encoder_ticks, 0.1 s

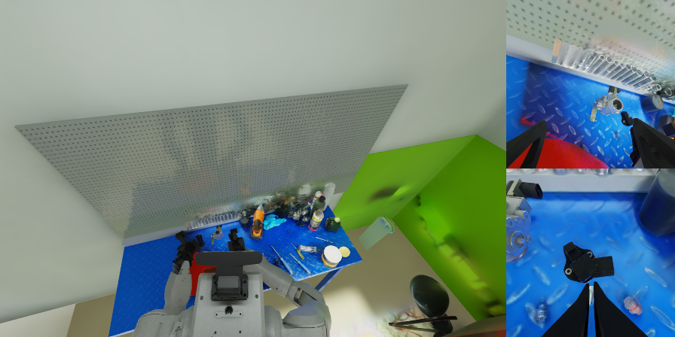R joints -18 -25 58 98 -60 -30 -48, 539 39 23, 69 19 -70, 27 -96 0, 5. L joints -20 9 2 -135 62 45 -47, 452 258 211, 80 2 -60, 32 -86 40, 89. Camera -51 -47 1318, 70 -2 -72, -1 -100 2
1839,1763,2705,3159,1368,1710,1506,5,1815,2151,2075,509,2752,2564,1509,89

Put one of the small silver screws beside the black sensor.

1844,1768,2709,3153,1370,1711,1511,18,1813,2153,2074,512,2748,2559,1514,89
